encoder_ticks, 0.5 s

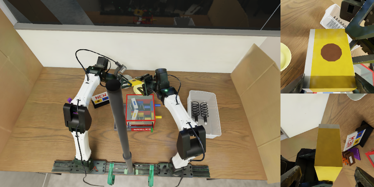R joints 18 93 81 -19 -35 85, 422 -18 283, 49 75 -44, -46 -21 -86, 63. L joints -9 116 113 -60 62 26, 429 36 270, 8 -90 -43, -79 -32 52, 50. Camera -112 -36 1008, 54 0 -84, 3 -100 2
2248,3111,2968,1831,1649,3019,63,1945,3368,3331,1371,2751,2342,50

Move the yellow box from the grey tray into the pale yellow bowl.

2248,3135,2987,1831,1651,3024,64,1945,3368,3331,1371,2751,2342,9
